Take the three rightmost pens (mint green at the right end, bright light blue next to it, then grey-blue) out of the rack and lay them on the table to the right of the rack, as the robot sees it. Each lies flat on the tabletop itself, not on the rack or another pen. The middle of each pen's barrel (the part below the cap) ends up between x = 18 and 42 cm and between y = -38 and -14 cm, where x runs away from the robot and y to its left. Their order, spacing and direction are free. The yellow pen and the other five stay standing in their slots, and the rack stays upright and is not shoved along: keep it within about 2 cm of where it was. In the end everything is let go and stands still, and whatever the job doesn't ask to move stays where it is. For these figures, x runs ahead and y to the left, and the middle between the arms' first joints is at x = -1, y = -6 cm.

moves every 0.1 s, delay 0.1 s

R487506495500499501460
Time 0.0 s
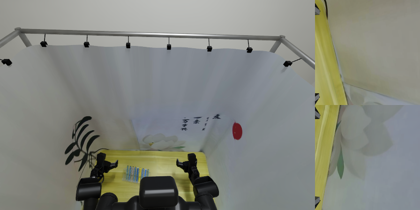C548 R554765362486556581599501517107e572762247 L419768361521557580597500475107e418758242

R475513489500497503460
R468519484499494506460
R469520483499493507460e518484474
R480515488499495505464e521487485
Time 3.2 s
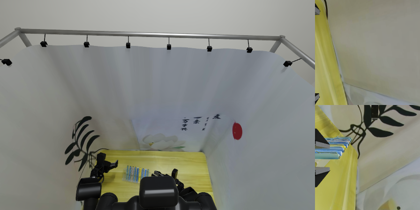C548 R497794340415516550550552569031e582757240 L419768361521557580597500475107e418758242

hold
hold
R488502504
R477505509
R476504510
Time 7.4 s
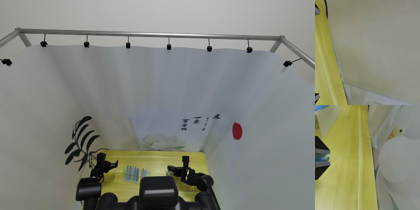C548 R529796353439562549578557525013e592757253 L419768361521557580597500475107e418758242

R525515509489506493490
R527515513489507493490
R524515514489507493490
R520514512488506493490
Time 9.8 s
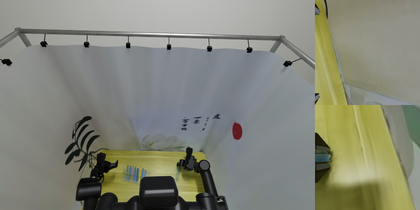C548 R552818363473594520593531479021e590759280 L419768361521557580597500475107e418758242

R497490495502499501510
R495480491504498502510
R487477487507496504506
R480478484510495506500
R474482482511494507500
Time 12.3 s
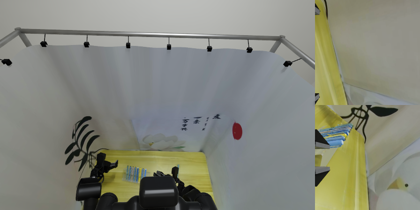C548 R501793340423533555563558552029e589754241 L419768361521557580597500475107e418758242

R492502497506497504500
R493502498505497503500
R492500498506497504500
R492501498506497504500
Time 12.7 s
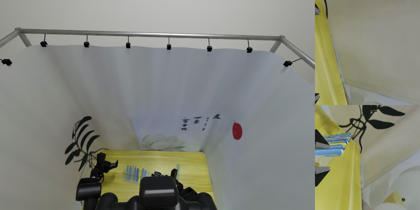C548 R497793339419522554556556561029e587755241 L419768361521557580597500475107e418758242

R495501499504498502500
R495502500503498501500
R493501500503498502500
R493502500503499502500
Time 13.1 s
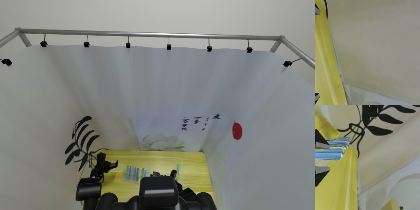C548 R495794338416516552552555566029e585756242 L419768361521557580597500475107e418758242

R496501500
R498501500
hold
hold
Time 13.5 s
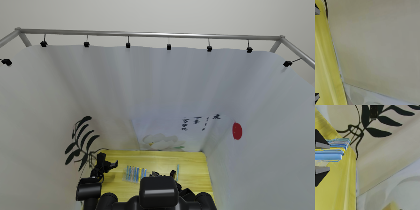C548 R494794339416514552551554567029e583757243 L419768361521557580597500475107e418758242

hold
R487501507
R476503514
R475502515
R479503512
R485502509
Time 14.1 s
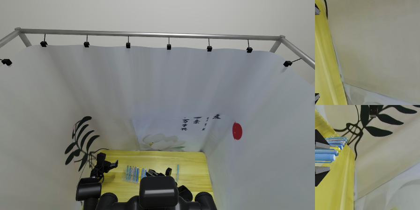C548 R486795343416514552551554567029e578761247 L419768361521557580597500475107e418758242

R489502506e499504513
R494502503499500500471e504502510
R498501500500499500471
R500500500500499499482
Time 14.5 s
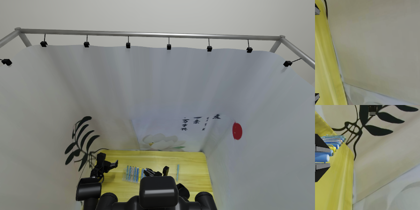C548 R482796346416513552550554567015e577762251 L419768361521557580597500475107e418758242

R501501500500500499489
R501500500500500500489
R501501500500500500489
R501497502
R501493505
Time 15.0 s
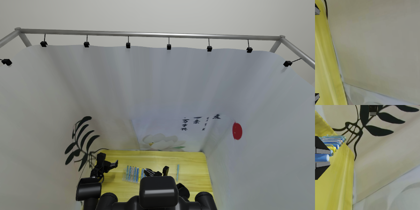C548 R482796346416514552550554567012e577762251 L419768361521557580597500475107e418758242

R502487509
R503484512
R503482509
R502481504e511498506
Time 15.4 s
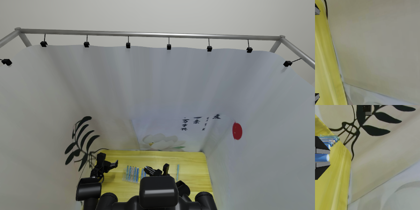C548 R482791349416514552550554567012e578762253 L419768361521557580597500475107e418758242

R501489501e509498505
R500496500
hold
hold
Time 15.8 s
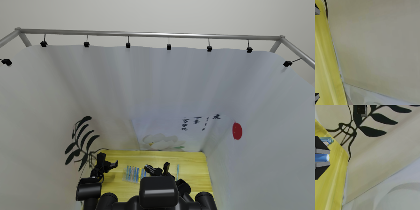C548 R482787350416514552550554567013e581762254 L419768361521557580597500475107e418758242

hold
R511498497497501498490
R521497495495502497490
R531499497493504495490
R536501498489505493490
R527499500492504495490
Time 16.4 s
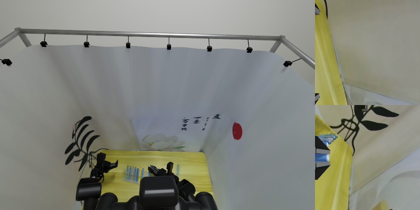C548 R492787348419524554556558559013e586759252 L419768361521557580597500475107e418758242

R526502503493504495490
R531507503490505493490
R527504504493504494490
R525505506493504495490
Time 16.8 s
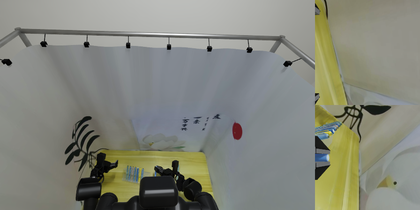C548 R503788349425537554564560548013e592756250 L419768361521557580597500475107e418758242

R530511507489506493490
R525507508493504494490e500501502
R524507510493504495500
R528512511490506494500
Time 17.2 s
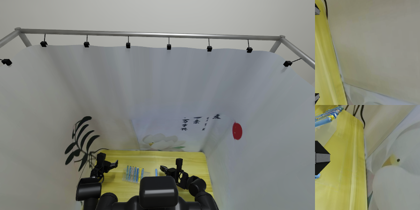C548 R513792351432550553572560536000e593756251 L419768361521557580597500475107e418758242

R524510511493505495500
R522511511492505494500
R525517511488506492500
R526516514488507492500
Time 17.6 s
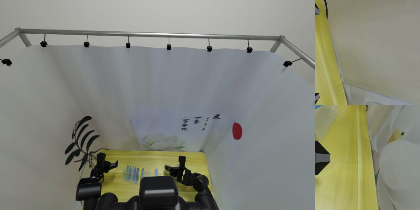C548 R523797354441564549579557522000e592757256 L419768361521557580597500475107e418758242

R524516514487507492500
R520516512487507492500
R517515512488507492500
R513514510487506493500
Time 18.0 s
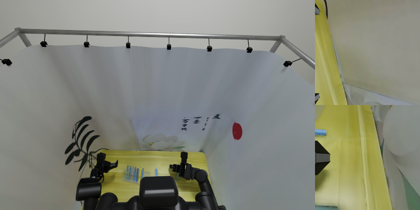C548 R533805358455580540587548502000e589760265 L419768361521557580597500475107e418758242

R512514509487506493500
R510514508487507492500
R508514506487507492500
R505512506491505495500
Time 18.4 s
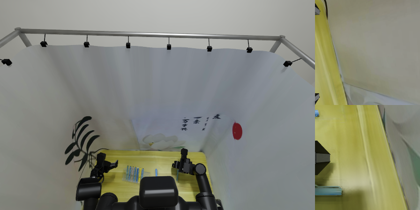C548 R538811361469591527592536485000e585762275 L419768361521557580597500475107e418758242

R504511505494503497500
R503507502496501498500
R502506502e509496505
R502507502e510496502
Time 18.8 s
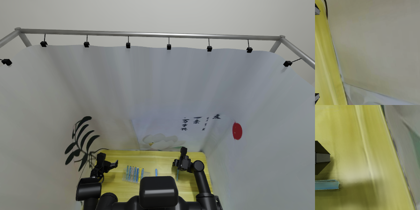C548 R540814362473594520593531479000e583762280 L419768361521557580597500475107e418758242

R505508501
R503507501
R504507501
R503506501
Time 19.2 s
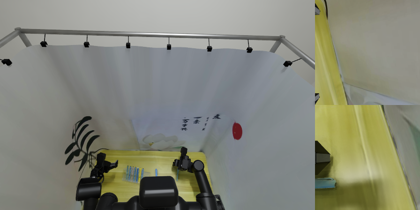C548 R541817363473594520593531479000e586761281 L419768361521557580597500475107e418758242

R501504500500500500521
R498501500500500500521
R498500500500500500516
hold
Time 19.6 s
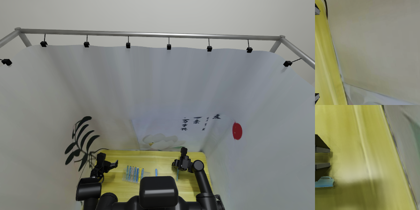C548 R541818363473594520593531479018e586761281 L419768361521557580597500475107e418758242

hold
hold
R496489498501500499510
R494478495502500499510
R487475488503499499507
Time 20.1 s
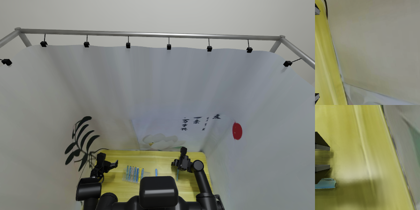C548 R540815363474594521593530479026e585761280 L419768361521557580597500475107e418758242

R484477482504498497500
R477482477505497497500e503501481
R475486475505497498500e504500481
R486494482502497498500
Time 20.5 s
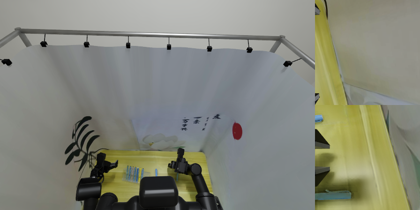C548 R533805356477594527595528483030e584762274 L419768361521557580597500475107e418758242

R485495482502498498500
R480493479504498497500
R473495474504497498500e498501484
R476497476504498497500e501499486
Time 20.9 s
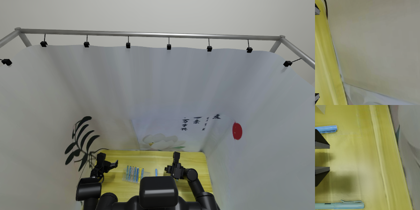C548 R525803349480593531596525488030e583763269 L419768361521557580597500475107e418758242

R479499478504497496500
R480499480504497497500
R481500482504497498500
R482502483504497498500
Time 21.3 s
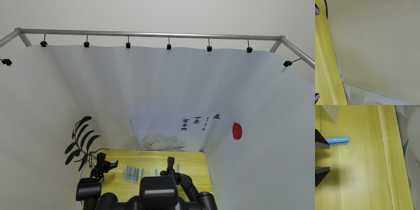C548 R517802342484591537598520492030e581763264 L419768361521557580597500475107e418758242

R484503485504497497500
R484503486504497497500
R485504489504497498500
R487505490504498498500
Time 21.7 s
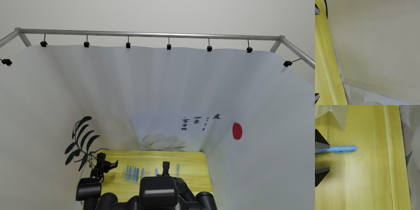C548 R511803337487589543599516498030e579763260 L419768361521557580597500475107e418758242

R493504493502499498500
R493504494501498499500
R495505498503498498500
R495506497503499498500
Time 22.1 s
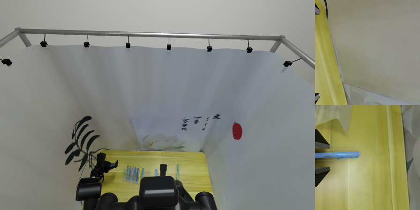C548 R507804335488588547599513501030e578763258 L419768361521557580597500475107e418758242

R497505497
R498506498500499499500
R499507501
R499507502501499498500
